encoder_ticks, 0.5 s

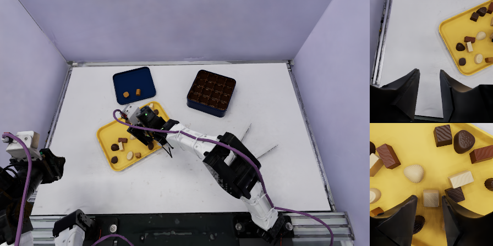R joints 49 128 92 -8 -7 -7, 355 135 32, 37 61 -70, 86 -51 0, 39. L joints 28 33 45 -47 20 14, 197 357 210, 84 7 -54, 8 -100 0, 30. Camera 25 -43 803, 44 1 -90, -1 -100 -1
2611,3509,3093,1956,1972,1969,39,2372,2422,2560,1508,2272,2204,30

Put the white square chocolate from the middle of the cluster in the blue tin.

2611,3510,3091,1946,1972,1970,39,2372,2422,2560,1508,2272,2204,31
